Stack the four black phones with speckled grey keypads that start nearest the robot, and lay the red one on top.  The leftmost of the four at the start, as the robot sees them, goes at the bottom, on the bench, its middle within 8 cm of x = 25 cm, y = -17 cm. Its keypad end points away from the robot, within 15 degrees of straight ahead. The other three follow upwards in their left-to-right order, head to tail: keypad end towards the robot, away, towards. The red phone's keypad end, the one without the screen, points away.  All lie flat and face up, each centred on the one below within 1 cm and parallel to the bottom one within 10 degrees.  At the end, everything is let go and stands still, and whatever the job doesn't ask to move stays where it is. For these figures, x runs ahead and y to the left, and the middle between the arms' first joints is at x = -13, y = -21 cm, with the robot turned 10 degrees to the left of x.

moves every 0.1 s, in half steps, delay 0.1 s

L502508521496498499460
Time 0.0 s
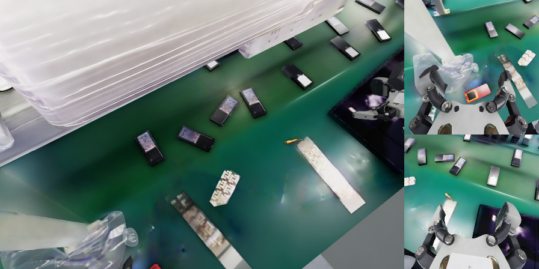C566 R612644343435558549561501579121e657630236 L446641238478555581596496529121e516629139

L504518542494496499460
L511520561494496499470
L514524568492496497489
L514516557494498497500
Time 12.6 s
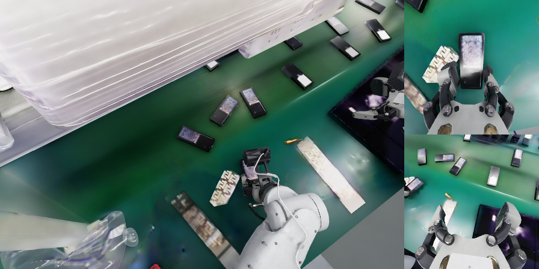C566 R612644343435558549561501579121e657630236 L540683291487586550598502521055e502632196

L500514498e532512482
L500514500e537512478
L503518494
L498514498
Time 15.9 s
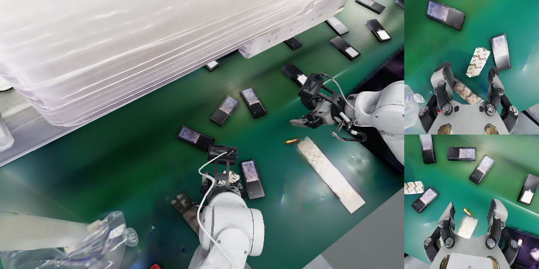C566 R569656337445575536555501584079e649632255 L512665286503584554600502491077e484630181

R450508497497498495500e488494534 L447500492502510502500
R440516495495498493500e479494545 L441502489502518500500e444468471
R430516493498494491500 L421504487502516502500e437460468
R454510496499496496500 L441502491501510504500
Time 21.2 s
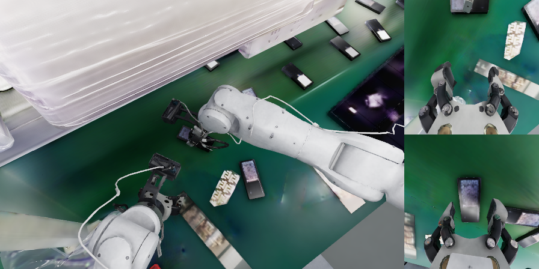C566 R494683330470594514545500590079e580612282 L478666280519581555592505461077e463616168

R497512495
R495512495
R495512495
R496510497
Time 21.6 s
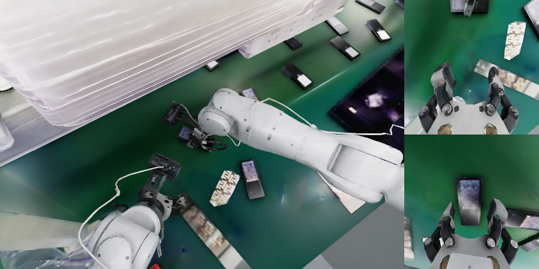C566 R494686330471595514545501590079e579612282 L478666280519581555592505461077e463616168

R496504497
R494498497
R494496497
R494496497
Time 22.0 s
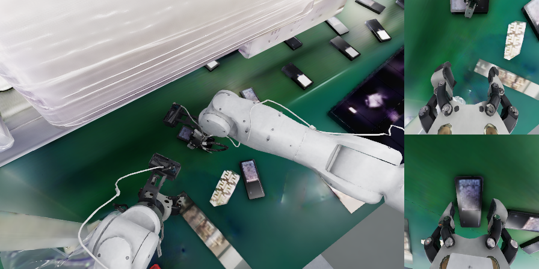C566 R493687330471595514544501590079e579612281 L478666280519581555592505461077e463616168

R494496497
R496496499
R496496499
R496496499
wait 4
R500500500498500500460
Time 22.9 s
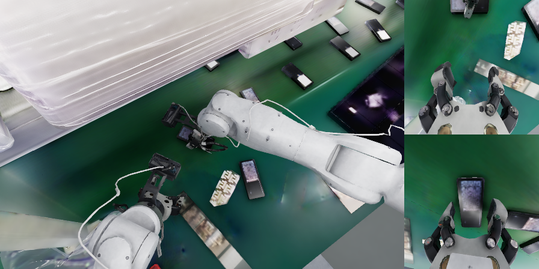C566 R493687330470594514544501590079e578611281 L478666280519581555592505461077e463616168

R502500500498500500460
R500500500500502500460
R502502500500502500460
R502502500500500500460
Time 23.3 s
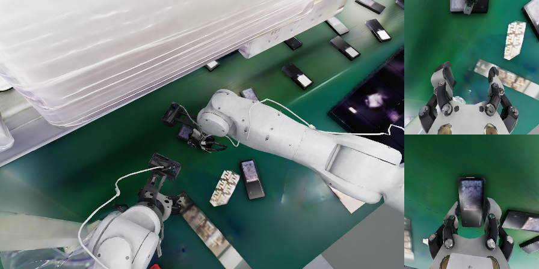C566 R493687330470595514544501590055e578611281 L478666280519581555592505461077e463616168

R502502500500500500460
R502478500
R500452500
R503442496500488502490
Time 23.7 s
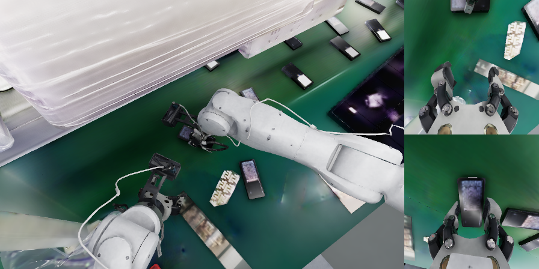C566 R494683329471595513544501590055e580612282 L478666280519581555592505461077e463616168

R510446492500474502490
R516464491502468500490
R519478487502464500490
R521490484500462500490
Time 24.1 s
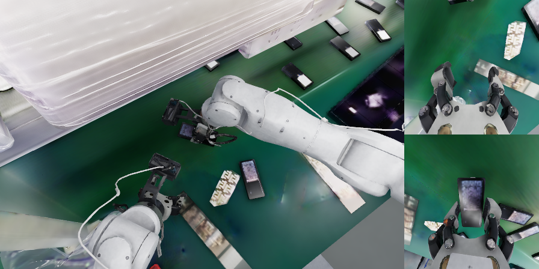C566 R495675327468595508526501597055e585613285 L478666280519581555592505461077e463616168

R521494488500464500490
R521496486500464498490
R521498486500462498490
R519498487500462500490
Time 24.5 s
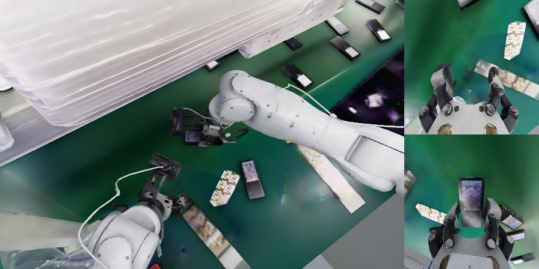C566 R500674323468595496493501600055e590613288 L478666280519581555592505461077e463616168

R520496490500464500490
R519496487502464500490e520482524
R519498487502464500490e520476526
R524498492502462498490
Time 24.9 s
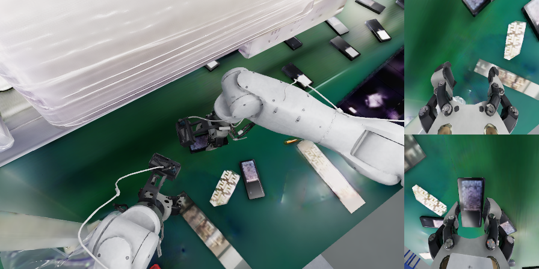C566 R503673320469594488469502595055e593611291 L478666280519581555592505461077e463616168

R522498492502462498490
R518498489502464500490
R519500487500464500490e513440541
R521500488500464500490e508382565
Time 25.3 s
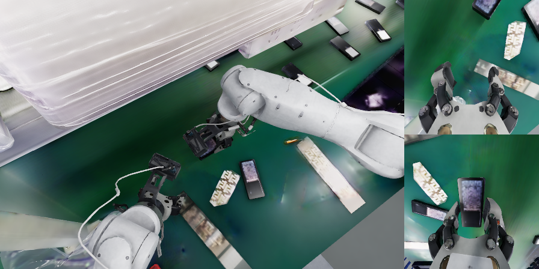C566 R506673314472593478442502581055e594604295 L478666280519581555592505461077e463616168

R534500504507460495490e487344559
R541502508507458493490e461338533
R543500510507458493490e447358511
R538498517509470494490e457402500
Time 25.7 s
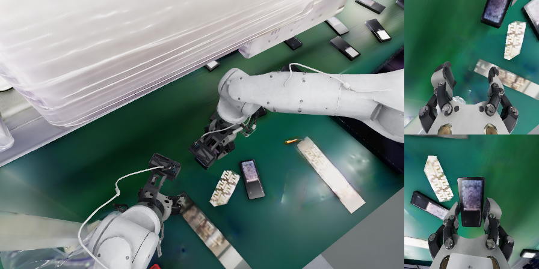C566 R509674310477593471423501564055e591584302 L478666280519581555592505461077e463616168

R534496523509476494490e467434492
R521498510505478497490
R513500498504478499490
R509500498502486498490
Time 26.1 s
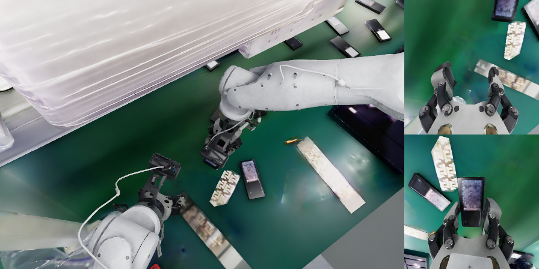C566 R514673312484594471415501552055e586573301 L478666280519581555592505461077e463616168

R507498493500486500490e483482491
R509498496502480500490
R508498501502484498490
hold
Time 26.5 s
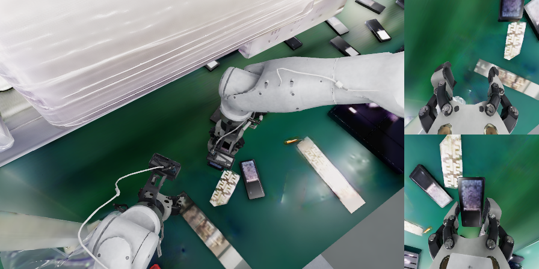C566 R516673311487594470409501541055e583571300 L478666280519581555592505461077e463616168

Re491490494
Re492490497
hold
hold
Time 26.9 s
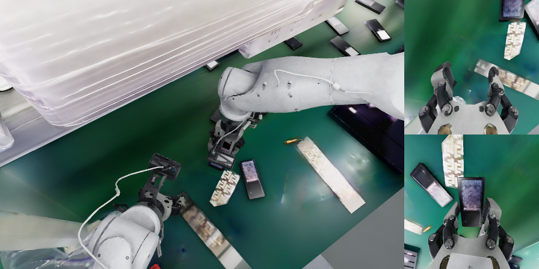C566 R516673311488595470408502540055e582570300 L478666280519581555592505461077e463616168

hold
hold
R510500490500492500490
R522500482500486500490
R536500472500478500490
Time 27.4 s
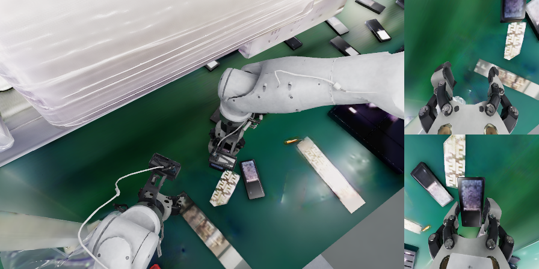C566 R517673309489595469407501536055e582569300 L478666280519581555592505461077e463616168

R544500472500472500490e502458498
R550498462500468500490e499452496
R558500464502464498490
R559502456500462500490
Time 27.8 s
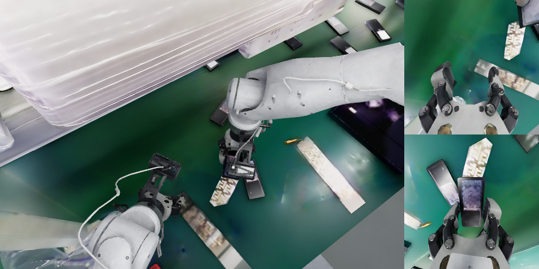C566 R525673302495595468401500515055e584562300 L478666280519581555592505461077e463616168

R558506460500464500490
R535502474498480498490
R528508479498484498490e491486492
R530516479500480500490e491488492
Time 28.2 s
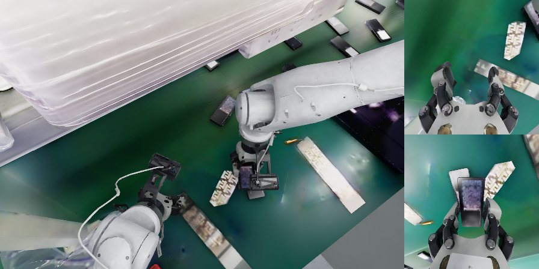C566 R534675295502595468400500493055e585557300 L478666280519581555592505461077e463616168

R537518476500480498490
R523510486500488498490
R509514494
R504520499
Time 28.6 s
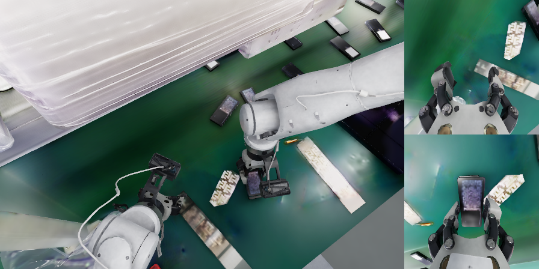C566 R539677292506595468401500484055e584556299 L478666280519581555592505461077e463616168

R507524497498498500490
R507520497
R505516497
R505514497500498500490
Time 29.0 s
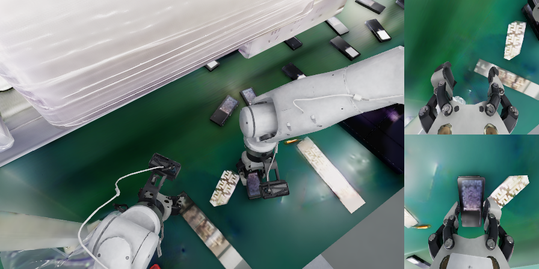C566 R540681291506594468402500483055e583559299 L478666280519581555592505461077e463616168

R505516497
R507516497
R504512499
R502506500
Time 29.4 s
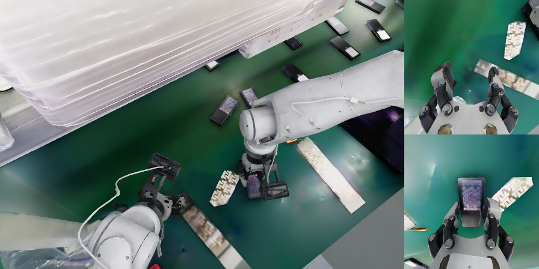C566 R540683291506595468402500482055e583561299 L478666280519581555592505461077e463616168

hold
hold
R502502498
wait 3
R500500500500498500536
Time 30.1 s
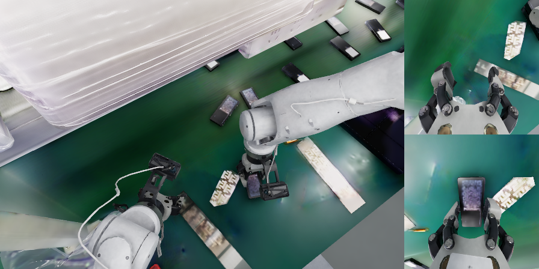C566 R540684291506595468402500482055e583561299 L478666280519581555592505461077e463616168

R500498500500498500536
R500492500500500500530
R500486500500500500510
R500472502
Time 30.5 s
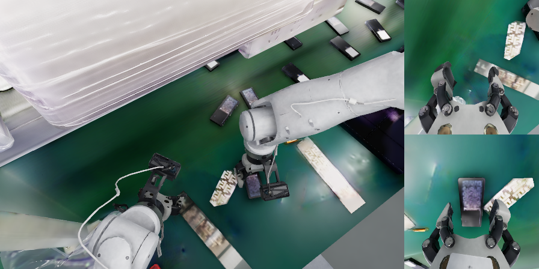C566 R540683291506594468402500481089e583560299 L478666280519581555592505461077e463616168

R500460502
R493456515498514500500
R489456528496526499500
R486466542498534502500
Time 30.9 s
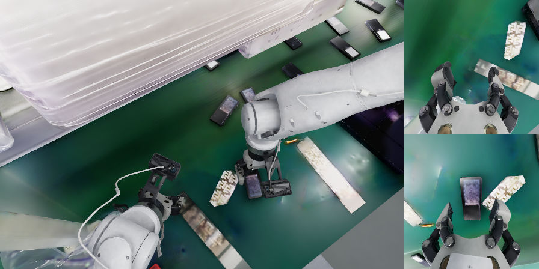C566 R540676292505594466401501487089e585556300 L478666280519581555592505461077e463616168

R483476546495536503500
R485486546495538503500
R486492544496538501500
R488496541494538501500
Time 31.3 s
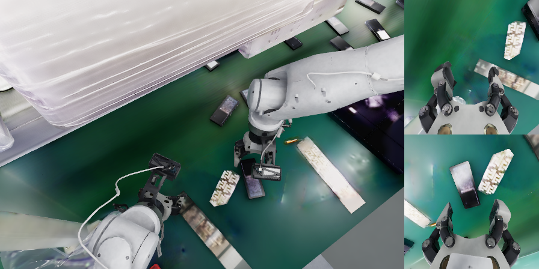C566 R536671302493593463402500517089e591556302 L478666280519581555592505461077e463616168

R486498542495538503500
R488500544495538503500
R488500543493536503500e506510503
R488500543495536503500e504508503
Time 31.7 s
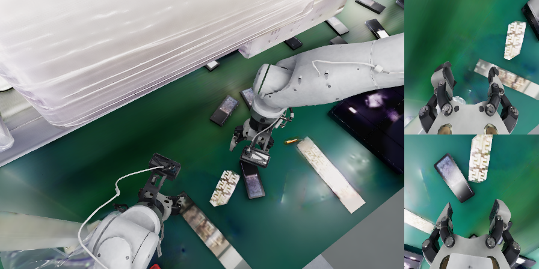C566 R534671309482591463409499541089e594559304 L478666280519581555592505461077e463616168

R490504545498536502500
R488504544495538503500
R490504545495538503500
R490502543497538504500
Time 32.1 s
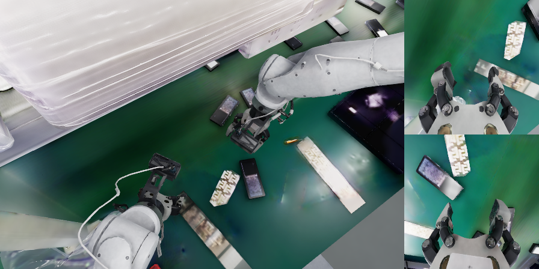C566 R530671318470589466423499564089e596561305 L478666280519581555592505461077e463616168

R488502543497538506500
R488502543497536506500
R488504543497536506500
R488502543497538506500
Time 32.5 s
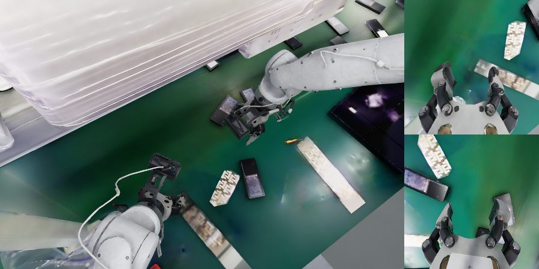C566 R527672328458587475447498585089e599563306 L478666280519581555592505461077e463616168

R488502543499538506500
R488502543499536506500
R489502539497536506500
R488504541499536506500
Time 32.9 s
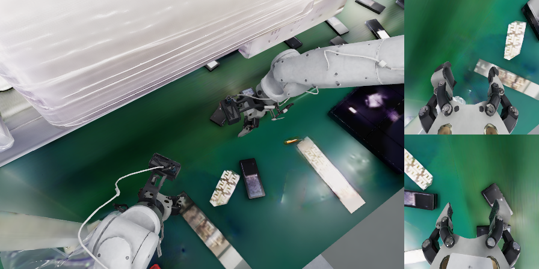C566 R525672336450585486469497595089e601565307 L478666280519581555592505461077e463616168

R488502543499536506500
R488502541499538506500e521518506
R488502543501538506500e521520506
R487502538499536508500
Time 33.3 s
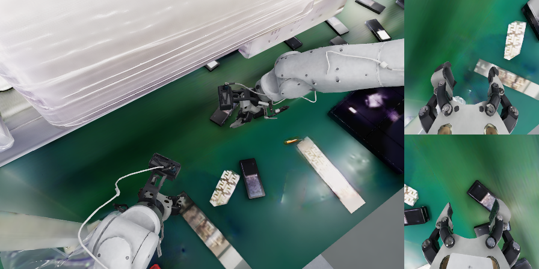C566 R522673345445583502497496600089e603567307 L478666280519581555592505461077e463616168

R487502538499536506500
R488502541501538506500
R486502540503536507500
R487504538501536504500
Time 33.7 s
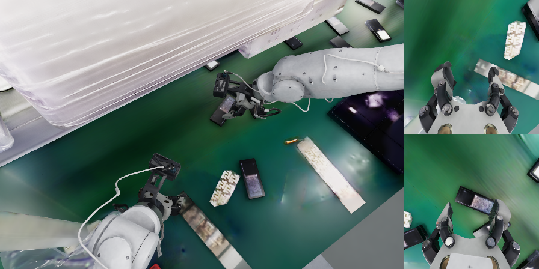C566 R519673355444580520528496596089e603571307 L478666280519581555592505461077e463616168

R485502538501536504500
R483500538503536507500e494530497
R486502534503532507500e494530497
R490504521499520504500
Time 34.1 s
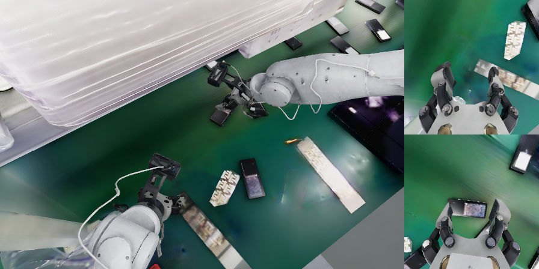C566 R517674364448578536552496585089e601575307 L478666280519581555592505461077e463616168

R492502519502516502500
R490500521504518503500
R491500517502516502500
R492500513502512502500
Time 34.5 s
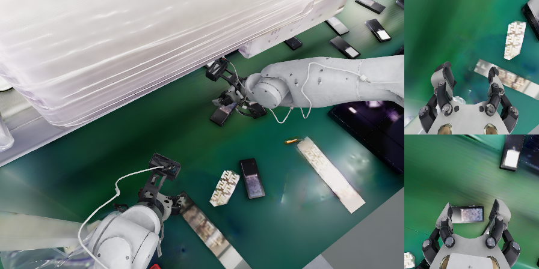C566 R516674367452577542561495579089e600578306 L478666280519581555592505461078e463616168

R495500507500508502500
R495500505500508502500
R494500511502510500500
R494500511502510502500
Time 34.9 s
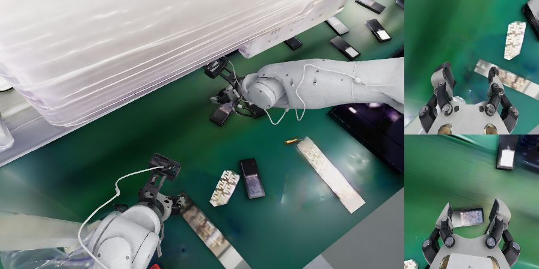C566 R515674370454576546567495574089e598579305 L478666280519581555592505461078e463616168

R494500511502510502500
R497500508502506500500
R496498501
hold
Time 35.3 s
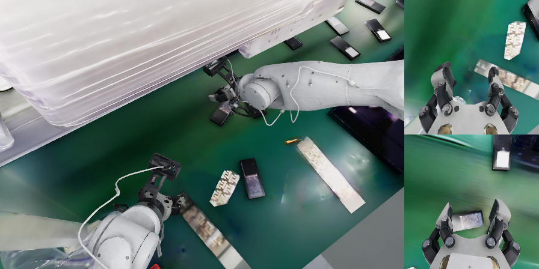C566 R515675371457575549571495570089e596581305 L478666280519581555592505461078e463616168

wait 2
R500520500500502502500
R502542498
R503556494
R501552494
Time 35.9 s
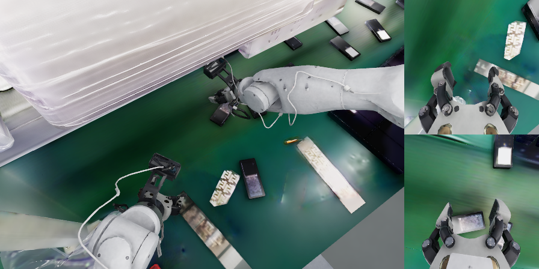C566 R515681371456575550572496570089e594585303 L478666280519581555592505461078e463616168

R500534498
R500522498
R479510480
R459504460
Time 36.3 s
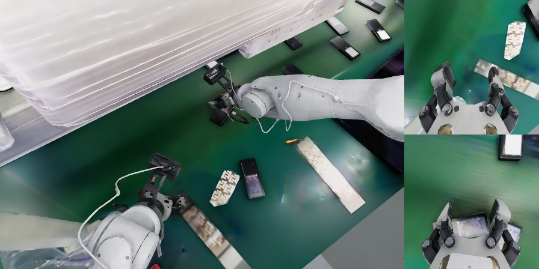C566 R514686371457575551572495569089e591590301 L478666280519581555592505461078e463616168

R450502452
R457502457
R466500465
R465502461e491510492
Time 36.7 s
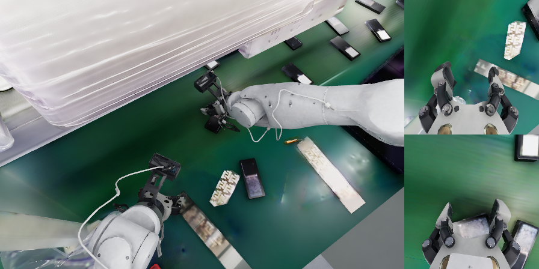C566 R506686363457575550572495569089e588591299 L478666280519581555592505461078e463616168

R465502459e491512492
R467504457
R465502457
R466504455
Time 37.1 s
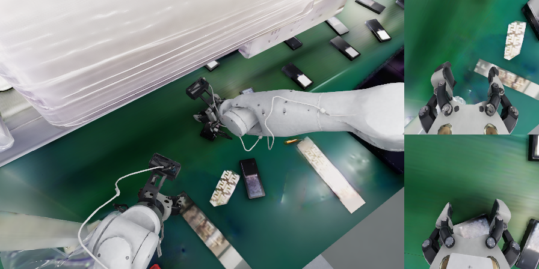C566 R500686356457575550572495569089e586591298 L478666280519581555592505461078e463616168

R482498476
R498494491
R504474503
R503456505
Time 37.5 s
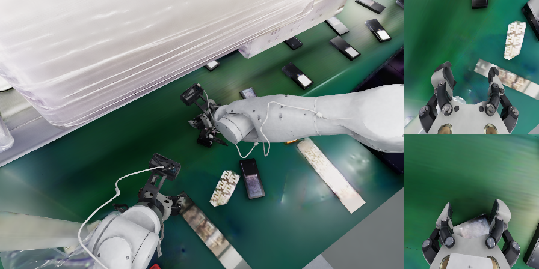C566 R498684352457575549572495570089e585590298 L478666280519581555592505461078e463616168

R499442506
R499438504
R499460504
R497484504e511500504
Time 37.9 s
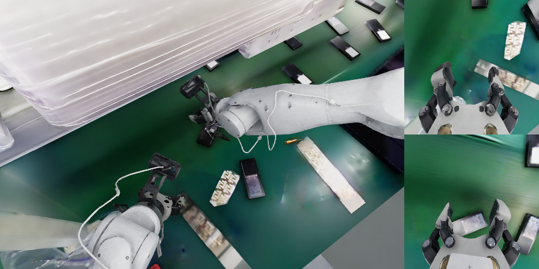C566 R497674353456575550572496570089e588584301 L478666280519581555592505461078e463616168

Re508510501
hold
R504500503
R504500503
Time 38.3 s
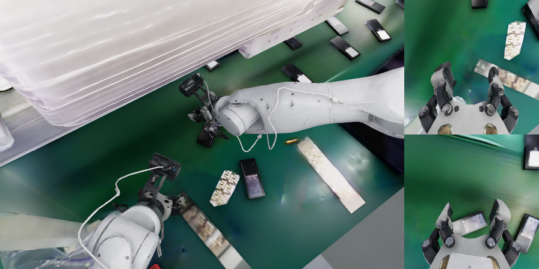C566 R497674353456575549571496570089e589584301 L478666280519581555592505461078e463616168

hold
hold
hold
R521500506494506497488
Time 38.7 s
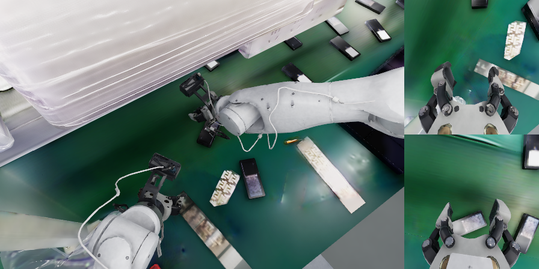C566 R498674353456575550572496570089e590584302 L478666280519581555592505461078e463616168

R541500512489510492488
R559498519486514489493 L511502518
R565496522484516489500 L520504536
R550498517487512492500 L520502532
